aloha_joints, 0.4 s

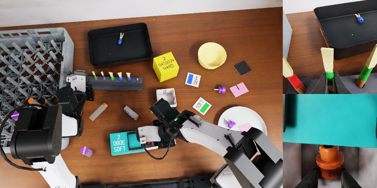R joints 38 90 39 -26 -19 -56, 179 -38 19, -4 38 -92, 99 12 1, 27. L joints 0 114 30 63 10 5, 440 210 59, 92 -20 -34, -21 -98 0, 8. Camera 21 11 915, 36 -2 -93, -8 -100 -1
[-0.006, 1.985, 0.531, 1.102, 0.183, 0.090, 0.08, 0.662, 1.569, 0.678, -0.462, -0.326, -0.975, 0.28]

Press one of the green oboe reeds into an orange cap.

[-0.006, 1.985, 0.531, 1.102, 0.183, 0.090, 0.02, 0.671, 1.577, 0.704, -0.477, -0.330, -0.995, 0.28]
